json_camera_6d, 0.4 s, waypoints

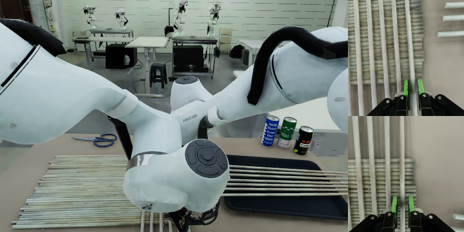R 25 172 830, -3 81 59, 100 -1 6, 18. L 38 291 601, -4 65 76, 100 0 6, 17. Camera 554, 2 -89 -45
{"right": {"position": [0.025, 0.172, 0.830], "rotation": [-0.053, -0.588, 0.807, 0.998, -0.005, 0.062], "gripper": 0.018}, "left": {"position": [0.038, 0.291, 0.601], "rotation": [-0.037, -0.757, 0.652, 0.998, 0.001, 0.058], "gripper": 0.017}}

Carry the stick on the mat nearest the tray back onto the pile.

{"right": {"position": [0.025, 0.176, 0.834], "rotation": [-0.054, -0.596, 0.801, 0.998, -0.011, 0.059], "gripper": 0.000}, "left": {"position": [0.039, 0.294, 0.606], "rotation": [-0.038, -0.762, 0.647, 0.998, -0.001, 0.057], "gripper": 0.000}}
